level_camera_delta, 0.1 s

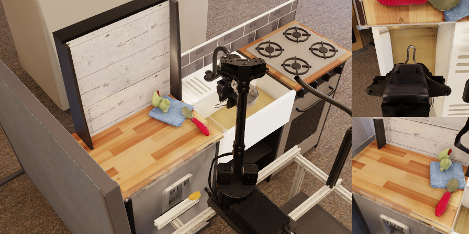R 158 959 1027, 0 100 2, -60 -2 80, 22. Camera 1134, 0 71 71, 100 0 0

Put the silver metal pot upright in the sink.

R526517519501489498478
